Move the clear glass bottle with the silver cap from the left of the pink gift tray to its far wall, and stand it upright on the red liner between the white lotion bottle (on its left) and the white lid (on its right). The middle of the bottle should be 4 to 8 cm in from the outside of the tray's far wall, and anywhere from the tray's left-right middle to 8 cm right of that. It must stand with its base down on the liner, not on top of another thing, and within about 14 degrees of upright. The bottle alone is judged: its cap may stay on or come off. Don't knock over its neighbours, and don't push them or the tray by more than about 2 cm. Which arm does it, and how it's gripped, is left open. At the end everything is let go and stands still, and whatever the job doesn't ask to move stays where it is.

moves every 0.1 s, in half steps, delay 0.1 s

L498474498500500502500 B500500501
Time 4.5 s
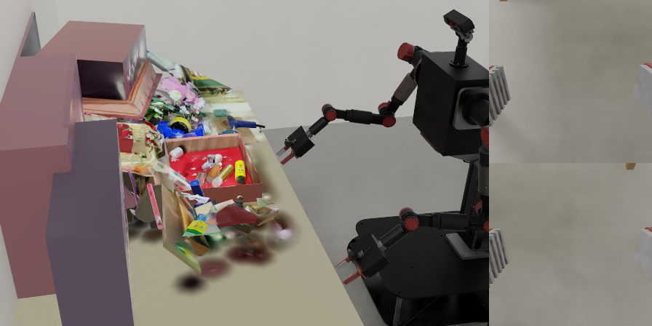C530 R535842862427567488483499599070e659802886 L579852670425566490483496599070e706805684 E500532

R502504498 L494446497499500506500
R502502498 L493420495499498508500
L493404495497498508500
L491394493497498510500
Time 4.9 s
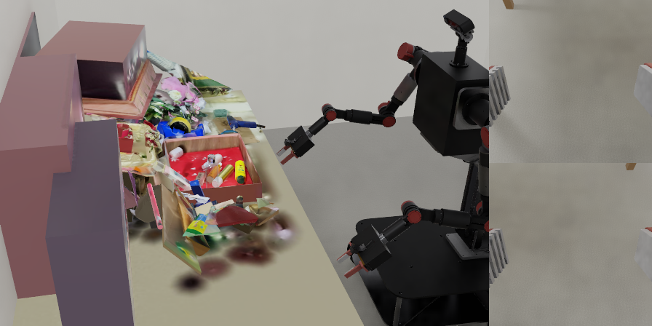C530 R535842862427567488483499599070e659802886 L579838668423563487481497598070e705805683 E500532

L491388491497498510500
L489386490497498510500
L485384492498498512500
L481384489498498512500
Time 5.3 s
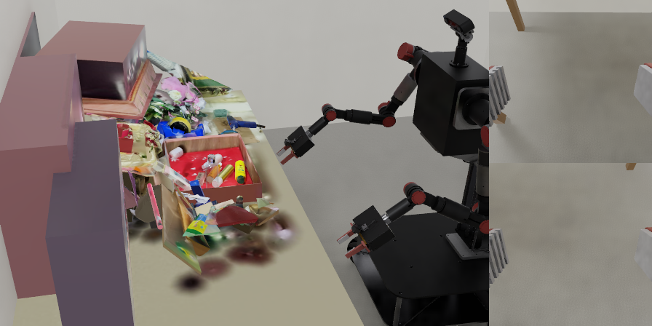C530 R535842862427567488483499599070e659802886 L577814665419557484479498598070e699804681 E500532

L480388487497498510500
L476384488497498510500
L472384488496498512500
L466386485496498512500
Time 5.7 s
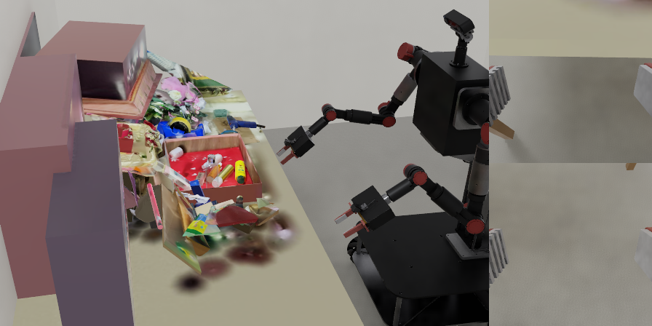C530 R535842862427567488483499599070e659802886 L571788661416550480476499597070e684800677 E500532

L466388483496498512500
L466398485497500510500
L468410487497500508500
L475428490499498508500
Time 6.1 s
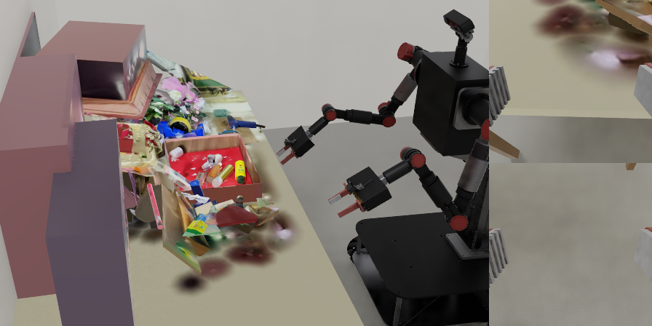C530 R535842862427567488483499599070e659802886 L564769658413545478475500597070e670794674 E500532

L481446493499500506500
L490470498
L496488501
L499496504
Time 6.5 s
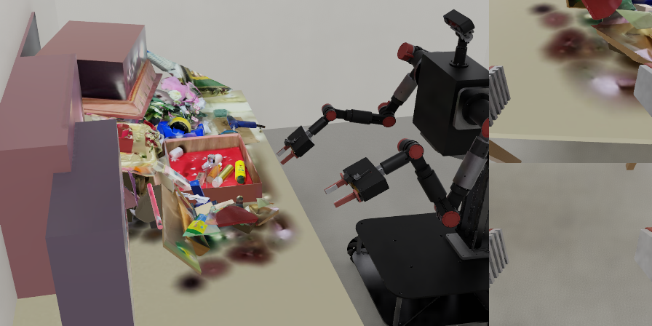C530 R535842862427567488483499599070e659802886 L562764657413543477475500597070e665791672 E500532

L499496504
L499496504
L501496504
L499498504
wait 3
B505499495
B510498490
B514496485
B517495483
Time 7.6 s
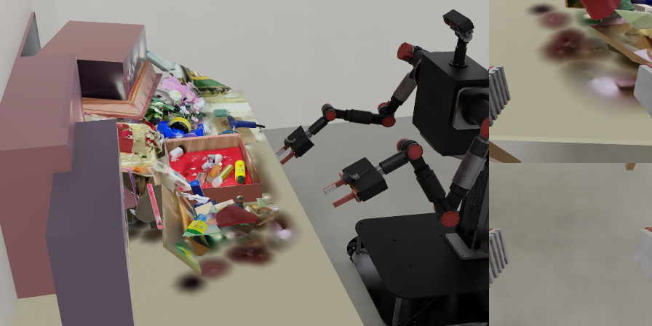C530 R535842864427567489484499599070e659802887 L560764658412543478476500597070e662791673 E500532

B518494481
B518494481
B518494481
B518494481
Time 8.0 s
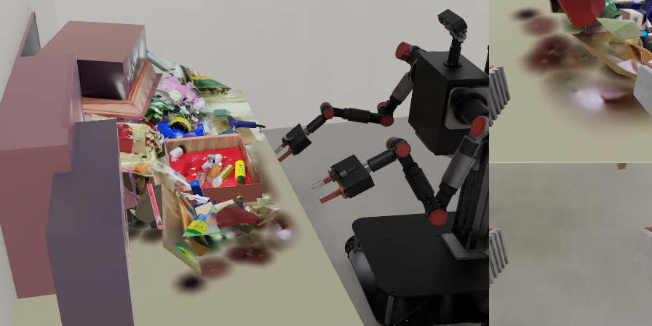C530 R533842870426567491488499599070e657802889 L550764664412543482480500598070e653791675 E500532

B518495481
B518495482
B518495481
B518494482
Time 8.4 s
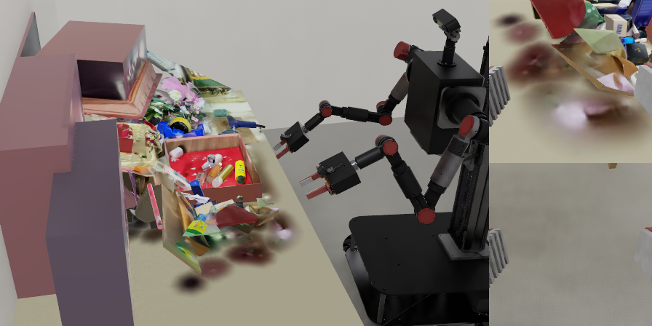C530 R531842877426567494492499600070e656802891 L540764670411543485483500599070e644791677 E500532

B518494481
B518494481
B518494481
B518494481
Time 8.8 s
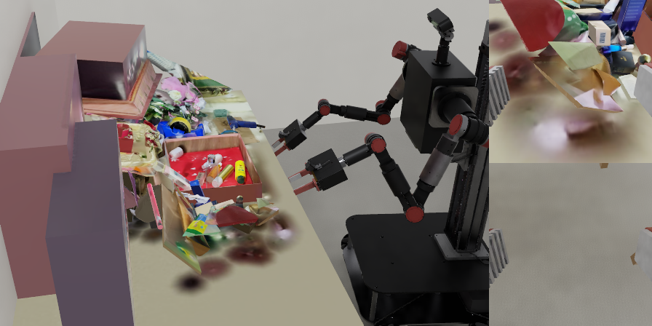C530 R529842884426567497495499600070e655802893 L531764677411543488487500599070e635791680 E500532

B518494481
B518494481
B518495482
B518495481
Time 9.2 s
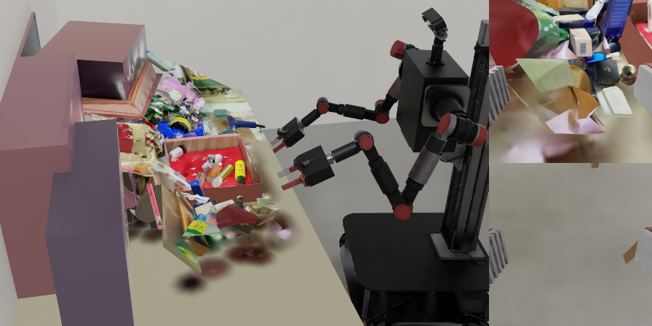C530 R528842892426567500499499600070e654802896 L521764685410543492491500600070e625791684 E500532

B518495481
B518494481
B518494481
B518494482
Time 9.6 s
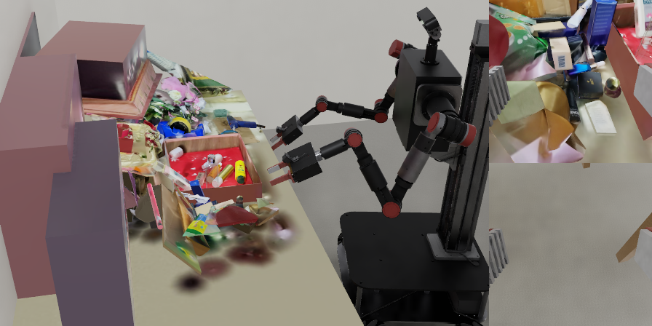C530 R527842898426567502503499600070e653802898 L514764691410543495494500600070e618791687 E500532

B518494482
B518494482
B518495481
B518495481
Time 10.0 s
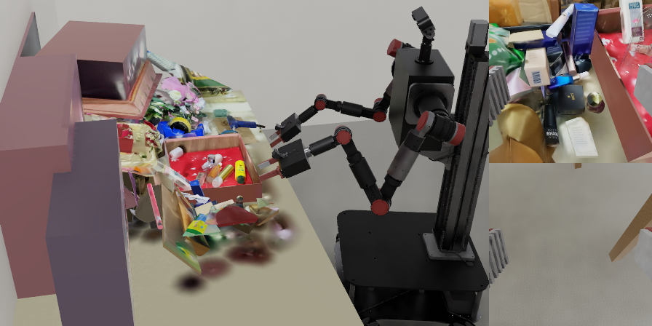C530 R526842905426567505506499600070e652802900 L506764699410543498498500600070e609791691 E500532

B518495481
B518494481
B518494481
B518494481
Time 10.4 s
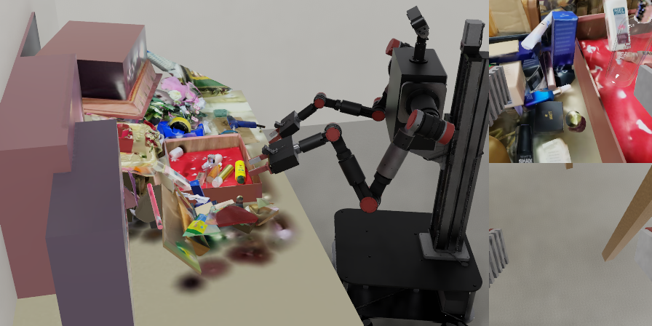C530 R526842912426567508510499599070e652802903 L497764707410543501502500600070e601791695 E500532

B518494481
B518495481
B518495481
B518495481
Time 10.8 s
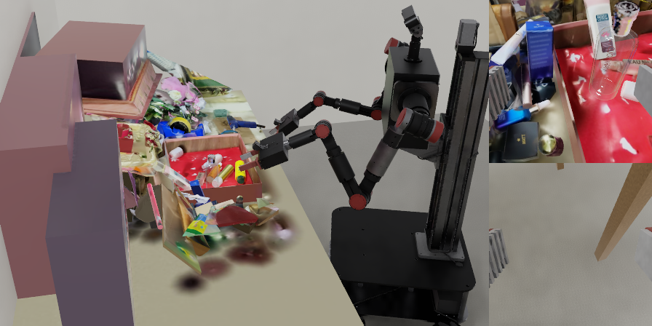C530 R526842919426567511514499599070e651802905 L490764715410543505505500600070e592791699 E500532

B518494482
B518494482
B518494481
B514496486
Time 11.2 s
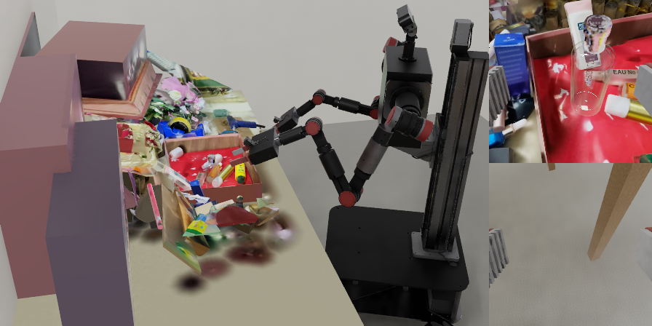C530 R526842926427567513517499598070e650802907 L482764724410543508509500600070e585791704 E500532

B509497491
hold
hold
hold
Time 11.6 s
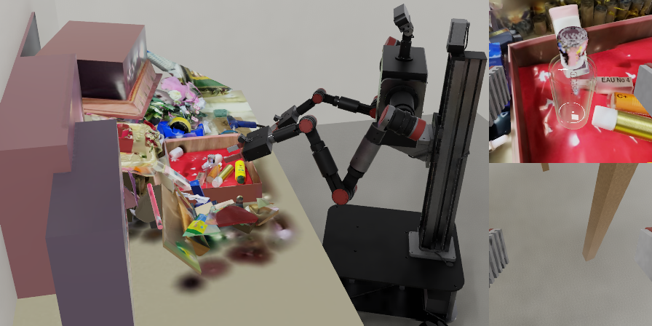C530 R526842930427567515519499598070e650802909 L479764728410543510511500599070e581791706 E500532

hold
hold
L494508499
L488518501
L490518500
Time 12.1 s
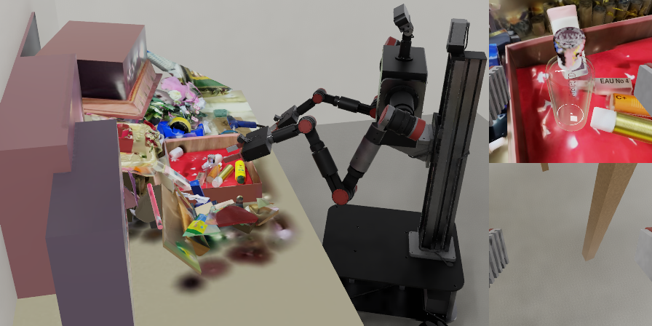C530 R526842930427567515519499598070e651802909 L478765728410543510511500599070e581792706 E500532

L488520501
L486522501
L488518501
L488518501500498502500
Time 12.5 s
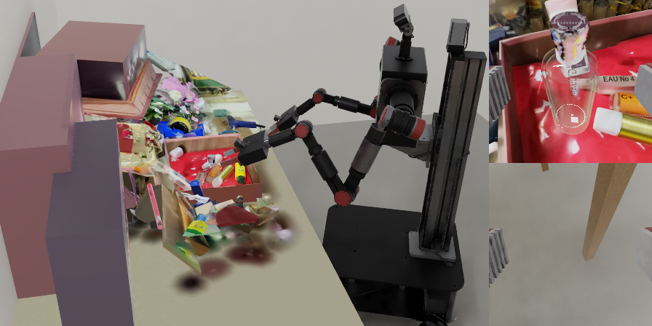C530 R526842930427567515519499598070e651802909 L475769729410543510511500599070e583793706 E500532

L486520501
L488518502
L486518503
L484520501
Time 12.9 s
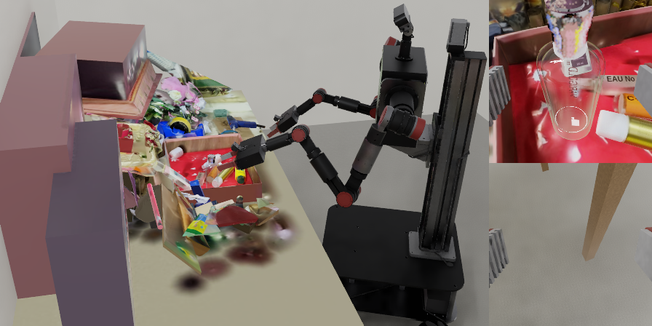C530 R526842930427567515519499598070e651802909 L472773729410542510511501599070e585794706 E500532

L485516499
L484514501
L482518502
L486514501
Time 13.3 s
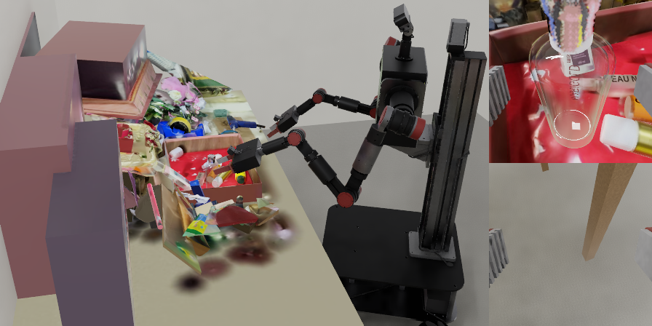C530 R526842930427567515519499598070e651802909 L469777729410542509511501599070e585794706 E500532

L482512502
L478514503
L482510502
L488506502
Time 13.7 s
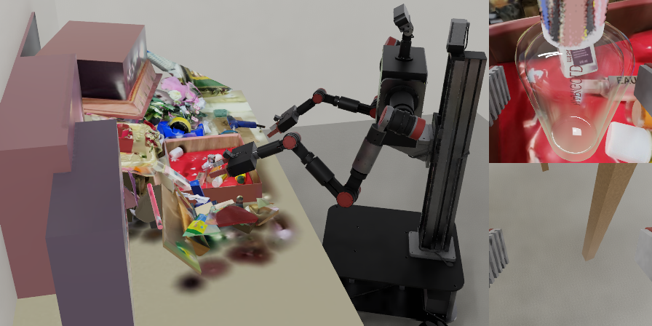C530 R526842930427567515519499598070e651802909 L465781729410542509511501599070e585794706 E500532

L488508502
L492506500
L494502499
L498500500500500500460
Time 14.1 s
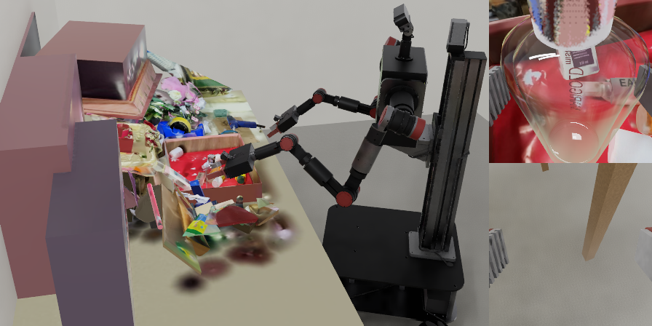C530 R526842930427567515519499598070e651802909 L463782730410542509511501599070e584794707 E500532

L500500500500500500460
L500500500500500500460
L500498500500500500460
L500500500500500500460
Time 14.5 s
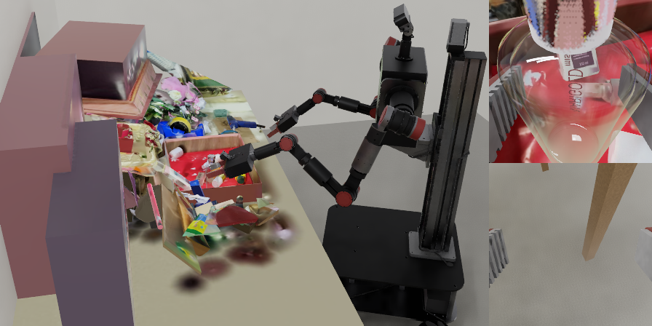C530 R526842930427567515519499598070e651802909 L463782730410542509511501599052e584793707 E500532

L500500500500500500460
L500484500
L500468500
L498452500
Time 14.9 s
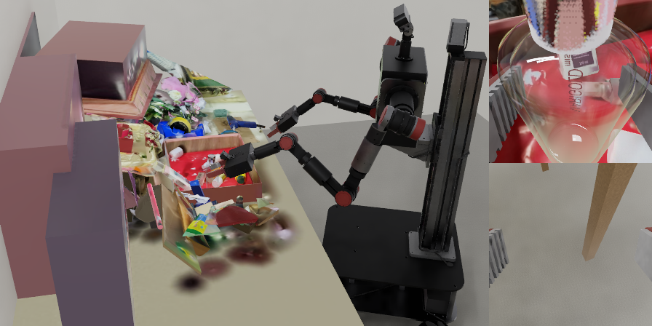C530 R526842930427567515519499598070e651802909 L463780730410543509510500599052e582792707 E500532

L498444500
L500464500
L500490500
hold
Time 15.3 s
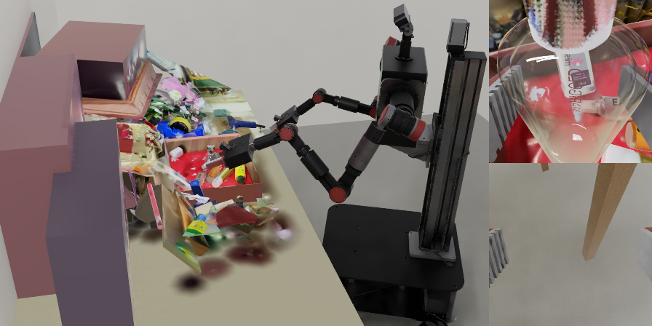C530 R526842930427567515519499598070e651802909 L463773730410543509510500599052e578790707 E500532

hold
hold
L489488515
L479478527500504500490
L466464542500506500490
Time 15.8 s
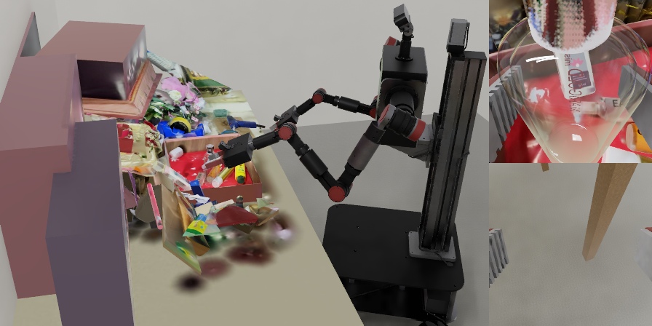C530 R526842930427567515519499598070e650802909 L461771732410543510511500599052e575787709 E500532

L458458552500506500490
L457454556500508502490
L456456554500508502490
L460458551500506500490
